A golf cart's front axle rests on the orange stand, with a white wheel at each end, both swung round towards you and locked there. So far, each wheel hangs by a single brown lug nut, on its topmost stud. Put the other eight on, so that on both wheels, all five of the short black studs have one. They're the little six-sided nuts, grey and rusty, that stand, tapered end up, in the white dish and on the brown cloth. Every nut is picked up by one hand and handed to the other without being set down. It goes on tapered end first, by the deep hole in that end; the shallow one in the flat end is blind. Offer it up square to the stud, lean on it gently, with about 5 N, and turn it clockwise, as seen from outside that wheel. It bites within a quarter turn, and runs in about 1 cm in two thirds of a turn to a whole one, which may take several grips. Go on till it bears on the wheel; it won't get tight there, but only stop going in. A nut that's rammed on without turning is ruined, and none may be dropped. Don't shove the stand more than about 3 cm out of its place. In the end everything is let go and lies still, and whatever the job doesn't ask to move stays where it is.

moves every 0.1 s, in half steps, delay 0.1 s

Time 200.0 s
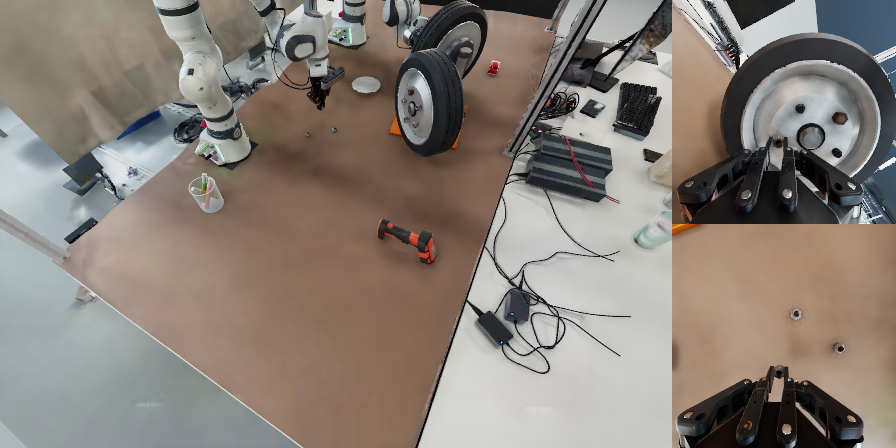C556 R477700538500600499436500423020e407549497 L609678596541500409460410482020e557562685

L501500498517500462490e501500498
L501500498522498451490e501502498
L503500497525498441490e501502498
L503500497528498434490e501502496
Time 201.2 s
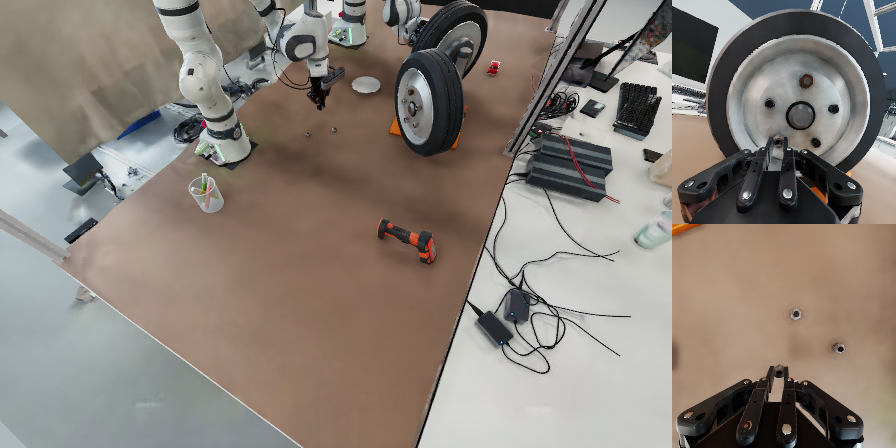C556 R477700538500600499436500423020e407549497 L609678596541501409414467462020e558562685

L504502495501496492490
L504502495500496494490
L504502495500496496490
L504502495500496496490
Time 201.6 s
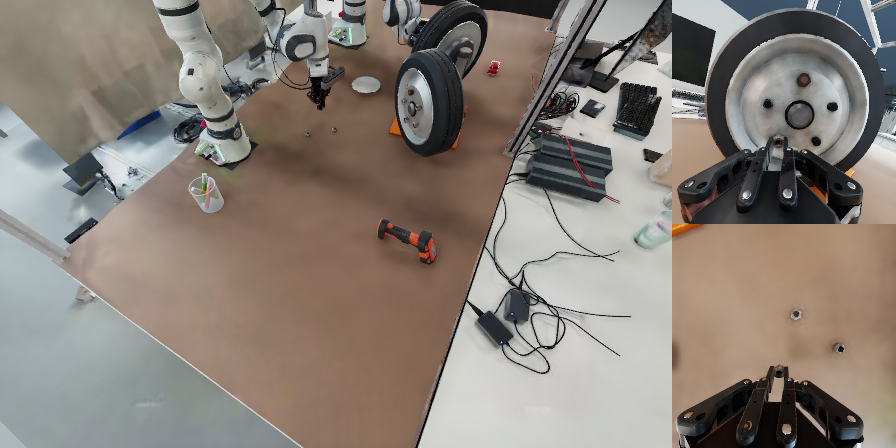C556 R477700538500600499436500423020e407549497 L609678596541501409413470461020e558562685

L504502495500496496490
L504502495500496496490
L504502495500496496490
L504502495500496496522
L504502495500496496522
L504502495500496496522
L504500495499496497514
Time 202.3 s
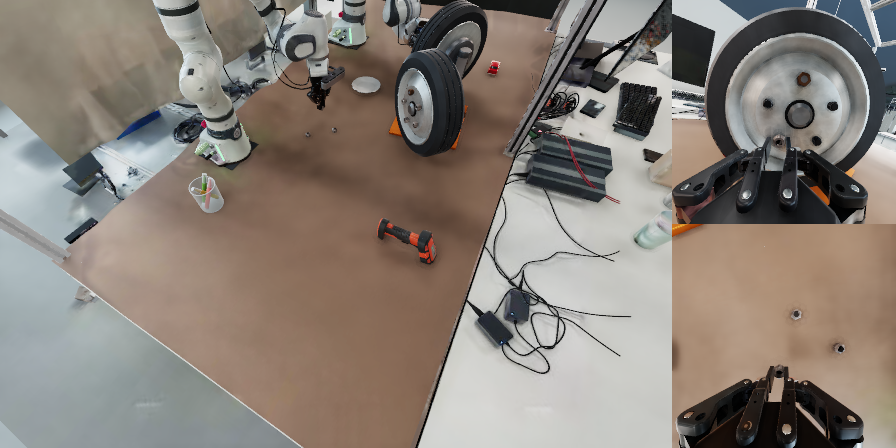C556 R477700538500600499436500423020e407549497 L609678596541501409413471461032e558563685

L500496496499496497505
L498494495
L497492497
L496494499
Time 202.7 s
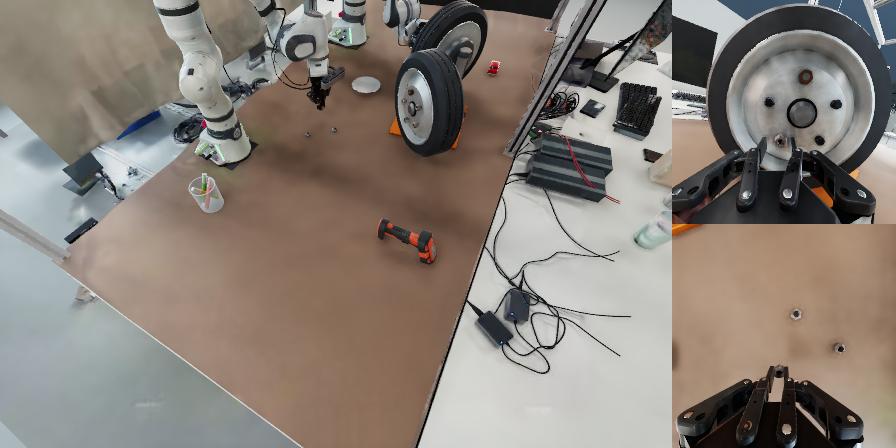C556 R477700538500600499436500423020e407549497 L610678595543501410413472459042e558563684

L497494501
L497494501
L497496501
L497498501
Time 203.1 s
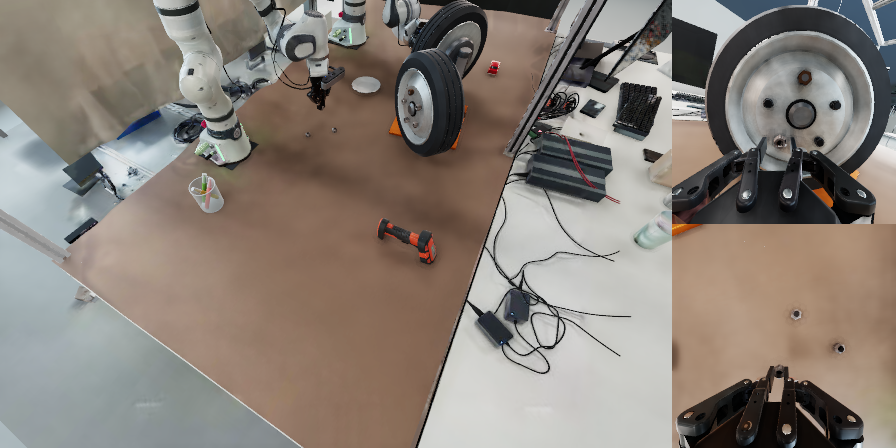C556 R477700538500600499436500423020e407549497 L610678595543500410413472459042e558563684

R502488501510498496490 L494498509
R503474503519496490490 L492498516
R507456503531494482490 L486500529
R507440498537494476490 L482498540
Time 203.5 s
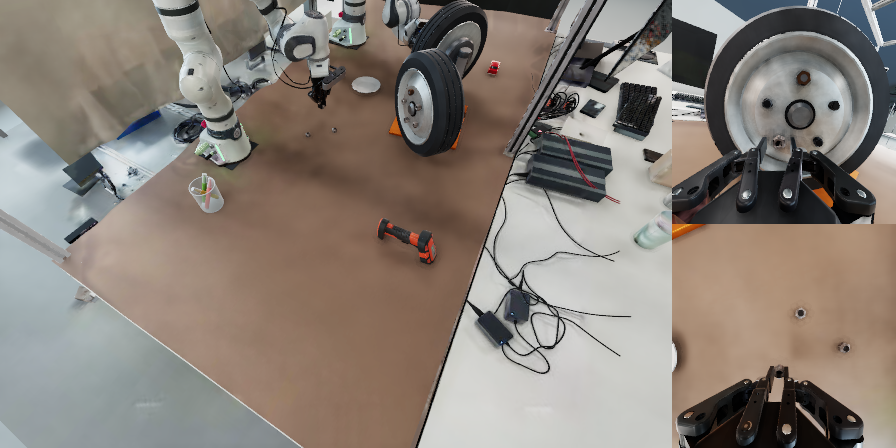C556 R478699540501600506436505423020e406549497 L609678595543500410413471459042e558563684

R512422496540492471490 L483498543
R519410497541492467490 L484494541e481486505
R527402502542492465490 L481490542497508507500e482484512
R532402506542492465490 L476486540493516517500
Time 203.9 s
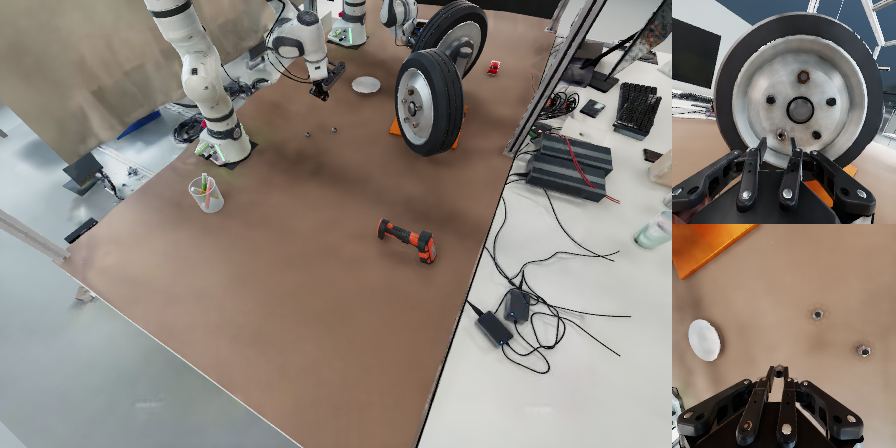C556 R482690543512595528440530426020e398547496 L608679600544500410414472458042e558563684

R537404510541494467490 L459480544488524530500
R538408517543494468490 L448476550485530537500
R541412527542492469490 L429468549486532542500
R548414532542492469490 L415462546486530542500
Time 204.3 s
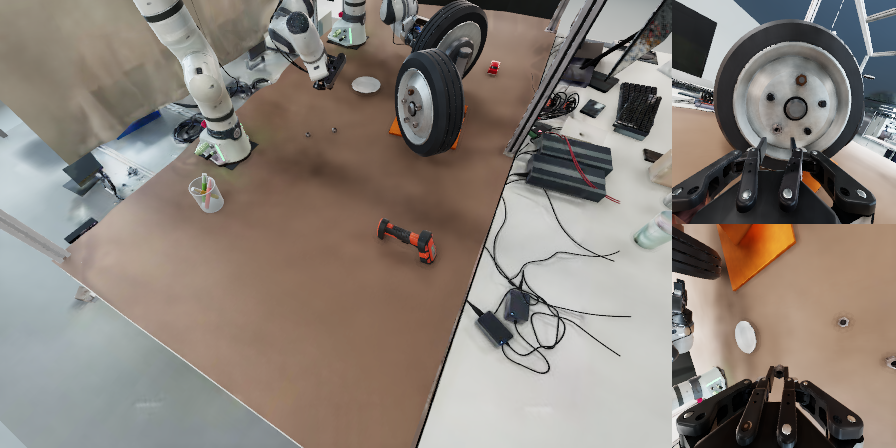C556 R489677545525584548448554433020e391546492 L603679604533500406414460469042e557562686

R540434524533494476490 L426464535490524535500
R538440524530496478490 L419458524491522533500
R538444524530496478490 L412456515493522534500
R538448524530498479490 L414454511494522532500
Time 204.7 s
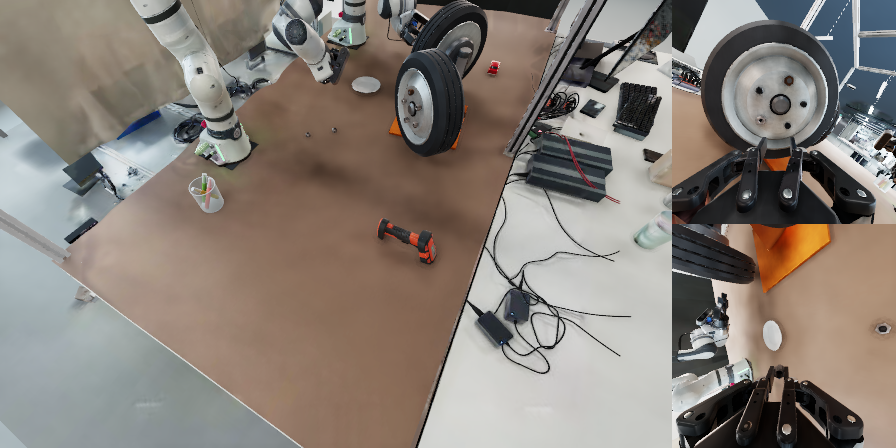C556 R495668550533571563458570443020e389546489 L592676608522500402419445482042e555559690

R542448523530498478490 L407454502496524533500
R546450525530498478490 L401452495497526535500
R548456521528500479490 L404456492498524533500
R551460522530500478490 L404458488500526532500
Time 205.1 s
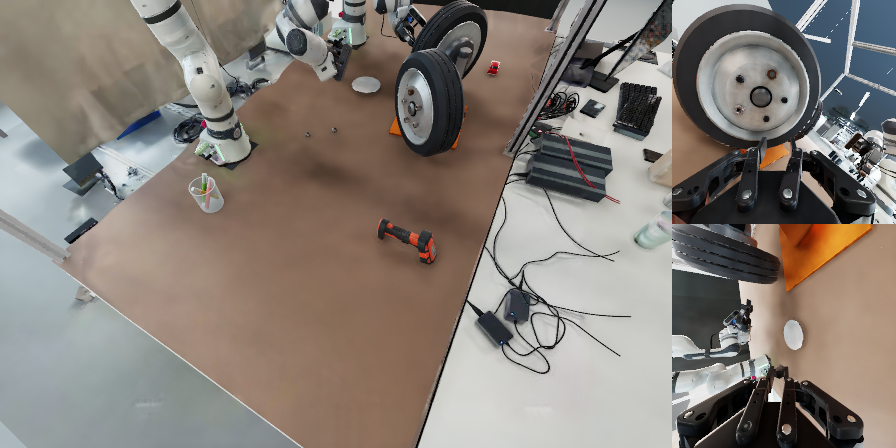C556 R500660555538556574467582454020e391546488 L580671607512498401426433492042e549555693

R555462524530500478490 L403462483504526534500
R553468523528500479490 L408464483505526532500
R553474523528502479490 L407464478506526533500
R551478524529502477490 L407464478506526533500
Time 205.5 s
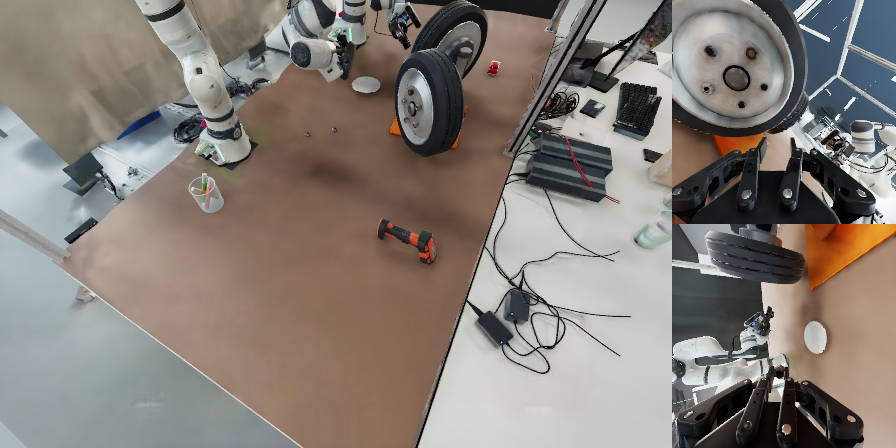C556 R506653560542540582477592467020e395547489 L567666603501497400437422501042e543552696

R545484522528502479490 L414466479507526531500
R539490520528502479490 L413466476509526532500
R536494517530502479490 L414468472511526532500
R533498515528504479490 L419470472512524530500
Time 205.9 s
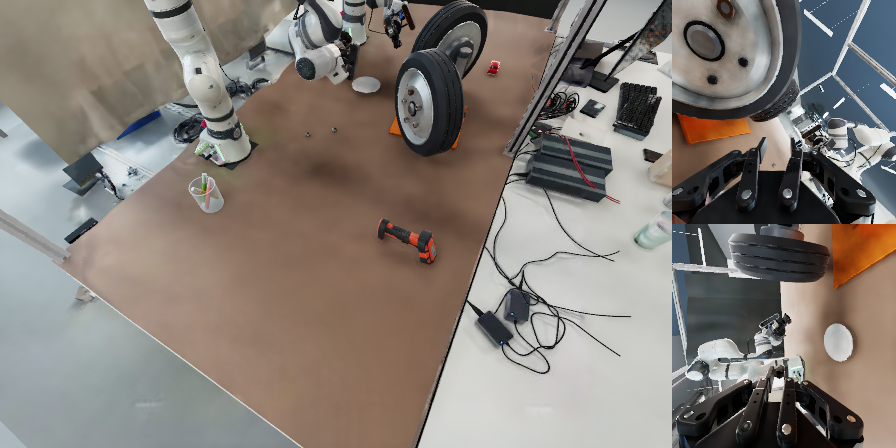C556 R511649565544522587487597482020e403548491 L555661598490497401450414507042e536550697

R529502509524504482490 L418470468512524530500
R523504507524504484490 L420470464512524530500
R520504504521504485490 L429472461512522529500
R518504498513504490490 L430472453514522529500
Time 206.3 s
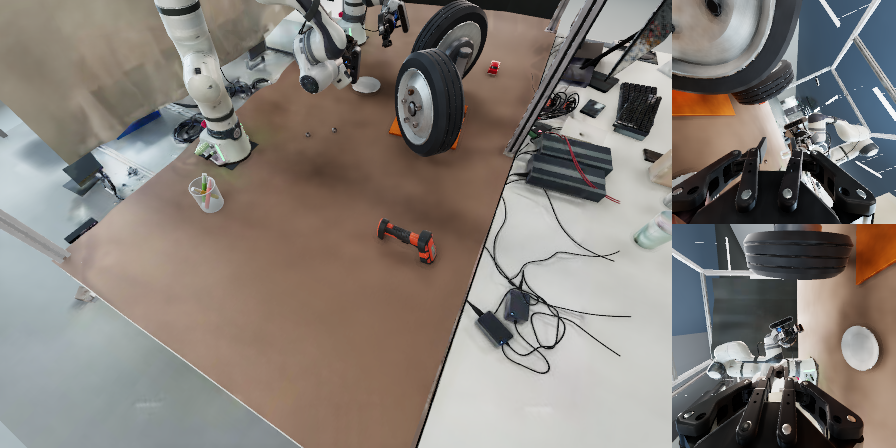C556 R513648568546506589496600495020e411550493 L542657593478497402464407511042e530548699

R515504495507504494490 L433472447516522530500
R511500494 L437474447515522527500
R509496493 L437476443517522528500
R507496492 L438480439518522531500
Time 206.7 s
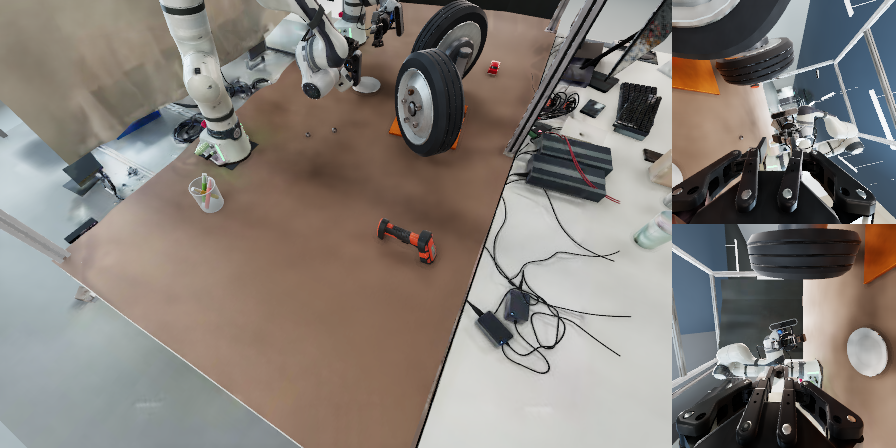C556 R515649569546502589499600499020e415551494 L531653586467497405479403510042e527548699

R506498491 L443484443519522527500
R503500493 L451492444518520524500
R500502496 L460500450518518520500
L468506455515516517500
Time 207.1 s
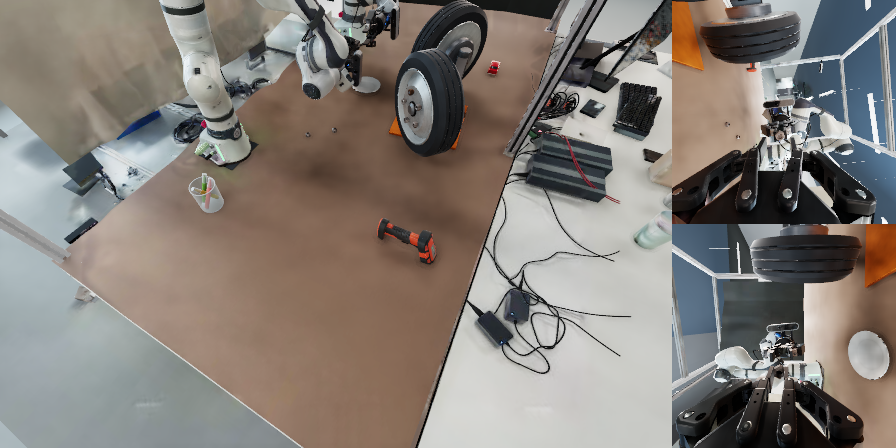C556 R516649567547501588500600499020e415551494 L522648578459497409493400506042e526548698

R495502502 L476510463515514512500
R495502502 L483512467512510507500
R495500502 L488512470511508504500
L490512472510506502500
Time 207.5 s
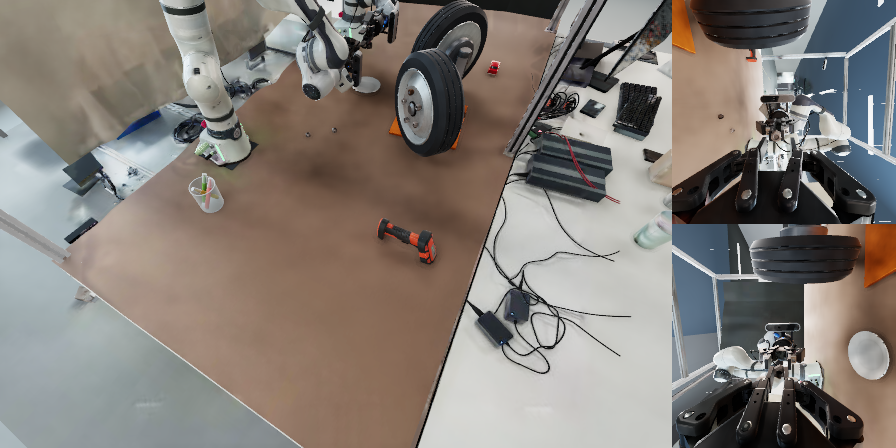C556 R516649568547501588500600499020e416551494 L518648574455497411500400504042e527549695

L489510474508504501500
L490510477508504501500
L492510477506502500500
L496510477506502500500
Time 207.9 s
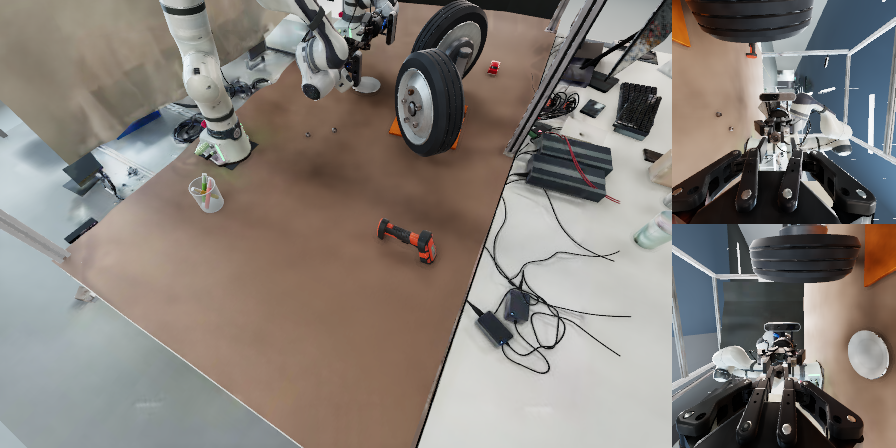C556 R516649568547501588500600499020e416551494 L516648571453497412500400503042e527549694

L500510478506500500500
L503510482507500498500
L506510485507500498500
L506510490507500498500
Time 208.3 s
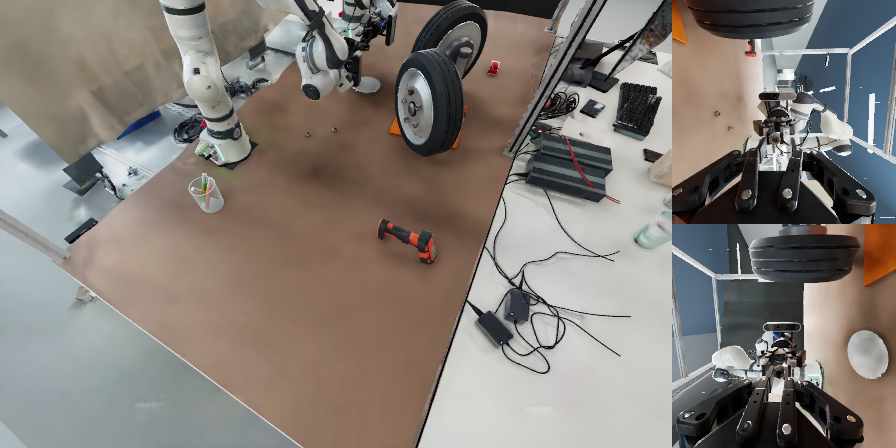C556 R516649568547501588500600499020e416551494 L515648570453497412500400503042e528550693

L506510490506500500500
L506510491506500500500
L504508491506500500500
L502506494
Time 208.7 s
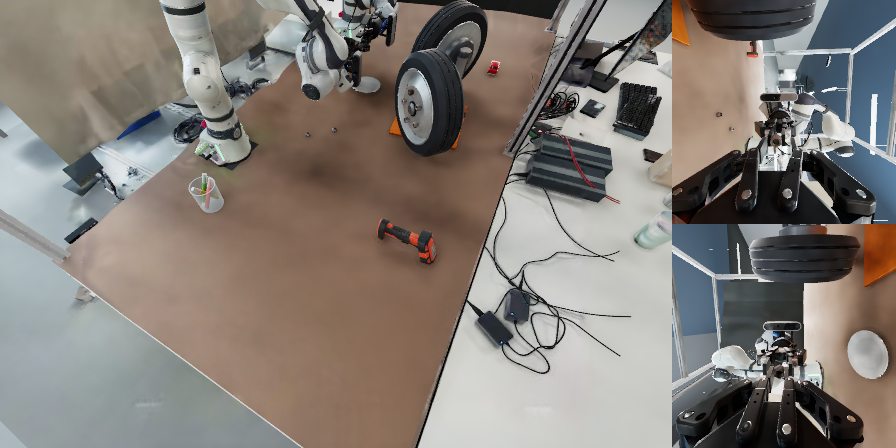C556 R516649568547501588500600499020e416551494 L515649569453499412500400501042e528550692

hold
hold
hold
hold
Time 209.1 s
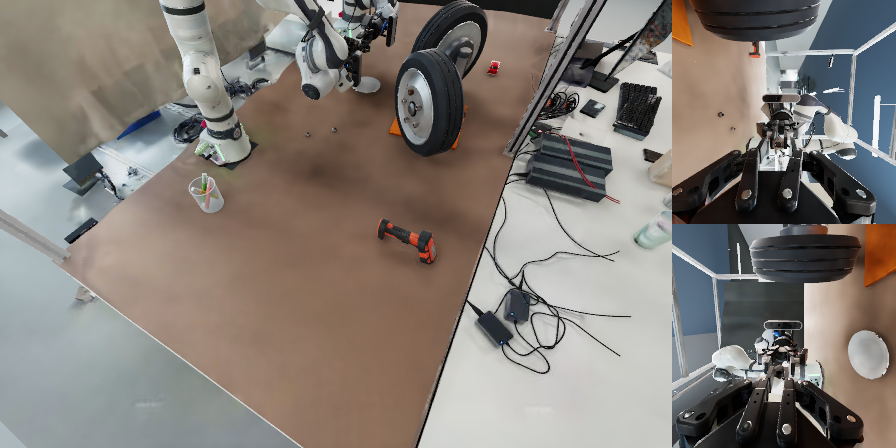C556 R515649568547501588500600499020e415551494 L516649568453500412500400500042e528550692

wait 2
L499500504500500500482
L497500503500502500482
L494500498500500500485
L494500493500500500494
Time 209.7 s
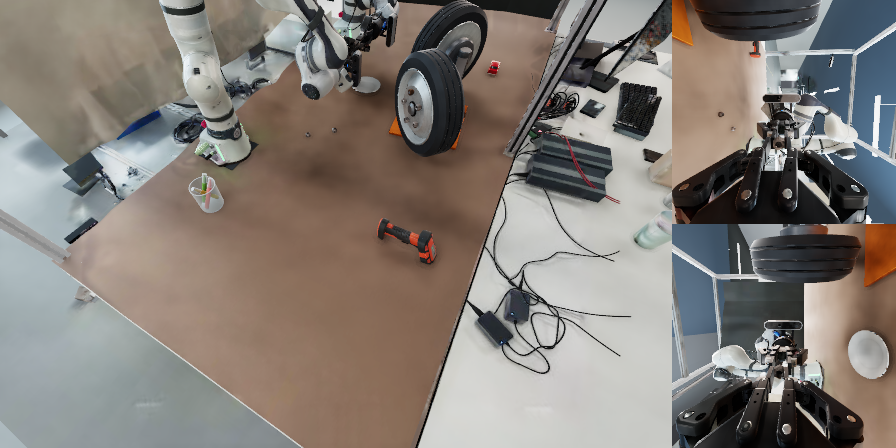C556 R515649568547501588500600499020e415551493 L515649568453500412500400500026e528550692

L494498493
L498498493
L498498493
L498498493
L500498496500500500477
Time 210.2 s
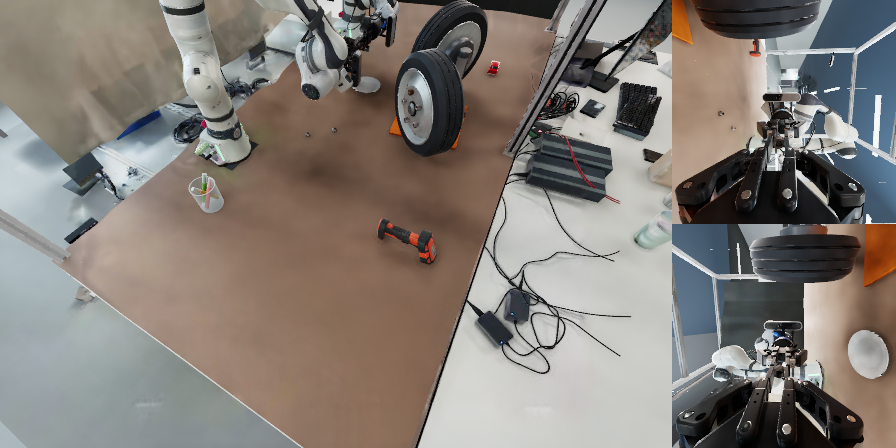C556 R515649568547501588500600499020e415551493 L515649568453501412500400499023e528550692

L501498498500500500477
L501498498500500500480
L501498498500500500480
L501498498500500500480
hold
R502500501500500500520
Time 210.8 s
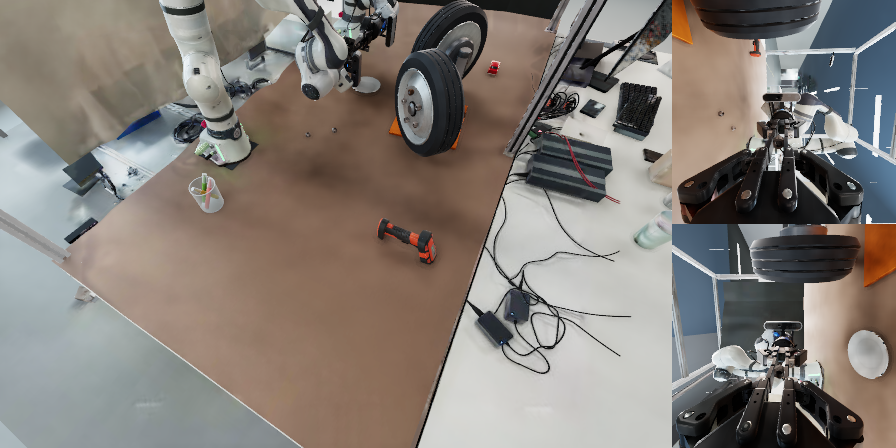C556 R515649568547501588500600499020e415551493 L515649568453501412500400499020e528550692

R502500501500500500520
R502500501500500500520
R502500501500500500511
hold
